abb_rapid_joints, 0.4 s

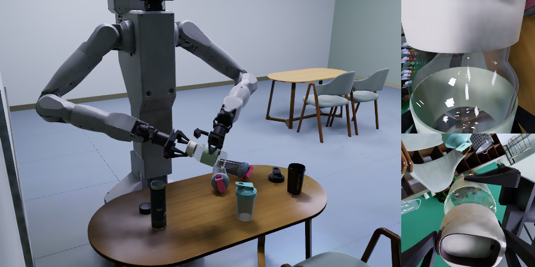R joints -19 -50 57 109 107 1 5, 513 -31 322, 64 71 -27, -55 68 48, 66. L joints 31 46 -59 -101 -25 3 26, 581 40 299, 50 -66 -56, -57 23 -79, 81. Torso joints -233. Base. Head 0 64. Camera 1844 -677 932, -83 44 -34, 47 88 0
T_ROB_R: MoveAbsJ [-18.7,-49.7,57.4,109.5,107.1,1.0,5.1], vmax, fine, tool0;
T_ROB_R: g_MoveTo 66.4;
T_ROB_L: MoveAbsJ [30.7,45.6,-59.2,-100.8,-25.3,2.9,25.7], vmax, fine, tool0;
T_ROB_L: g_MoveTo 80.6;
Set_torso [-233.2];
Set_base [0.0,0.0,0.0];
Set_head [0.0,64.5];

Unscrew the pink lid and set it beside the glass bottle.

T_ROB_R: MoveAbsJ [-16.9,-54.5,55.9,114.3,105.6,-0.3,5.1], vmax, fine, tool0;
T_ROB_R: g_MoveTo 25.7;
T_ROB_L: MoveAbsJ [30.8,45.6,-59.2,-100.5,-24.9,2.3,26.3], vmax, fine, tool0;
T_ROB_L: g_MoveTo 39.9;
